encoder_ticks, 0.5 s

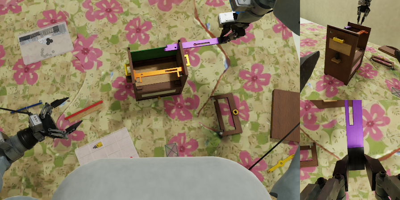R joints 28 59 -108 50 48 9 -57, 579 -274 243, -4 26 -97, 99 14 -1, 24. L joints 94 -43 -28 -80 -55 -30 65, 312 249 292, 55 -84 -3, -82 -54 20, 100. Camera 97 6 1200, 26 0 -97, -2 -100 0
2369,2723,815,2615,2593,2150,1403,24,3116,1558,1735,1133,1421,1707,2789,100

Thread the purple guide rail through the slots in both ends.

2374,2734,851,2677,2578,2080,1426,0,3116,1558,1735,1133,1421,1707,2789,101
